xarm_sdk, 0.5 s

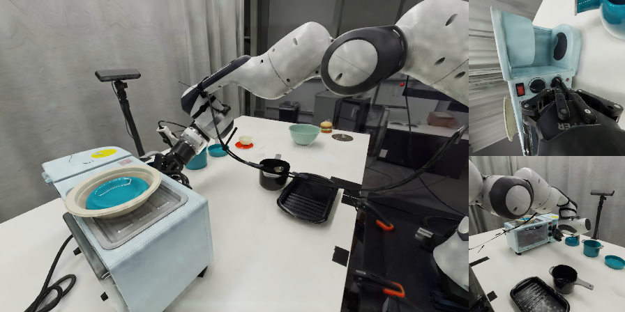R 773 220 95, 10 88 -46, -6 -46 -89, 9. Camera 287 492 443, 49 -74 -45, -84 -54 -3
arm.set_servo_cartesian([773.0, 220.1, 95.1, -117.5, 0.6, -6.6])
arm.set_gripper_position(91)

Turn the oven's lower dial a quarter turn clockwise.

arm.set_servo_cartesian([770.7, 204.7, 104.4, -117.9, 0.0, -6.6])
arm.set_gripper_position(235)
